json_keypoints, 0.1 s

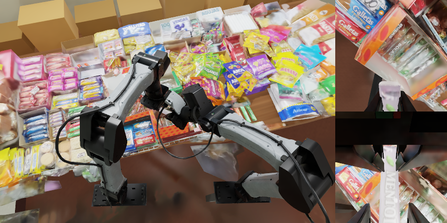R 284 36 248, 37 64 -68, 86 -51 -1, 35. L 313 82 251, -6 -7 -100, 86 -52 -2, 16. Camera -44 38 922, 45 1 -89, -2 -100 -2
{"right": {"points": [240.1, -40.3, 329.7, 260.3, 50.0, 248.5, 308.0, 21.9, 247.9]}, "left": {"points": [320.4, 90.0, 370.8, 328.2, 72.4, 251.1, 297.7, 90.8, 251.7]}}

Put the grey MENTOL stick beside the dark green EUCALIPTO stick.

{"right": {"points": [240.6, -42.4, 328.5, 260.8, 47.5, 246.6, 308.5, 18.8, 245.8]}, "left": {"points": [320.4, 90.0, 370.8, 321.5, 76.4, 251.2, 304.4, 86.8, 251.5]}}
